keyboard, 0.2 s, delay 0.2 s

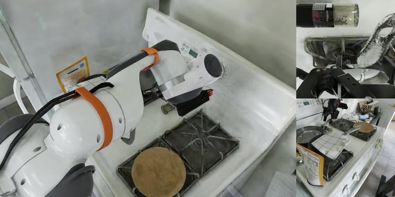R 53 678 639, -36 81 46, -81 -3 -58, 68. Camera 791, 0 74 67, 100 0 0

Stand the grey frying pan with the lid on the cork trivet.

> a2 f4 w2 x1
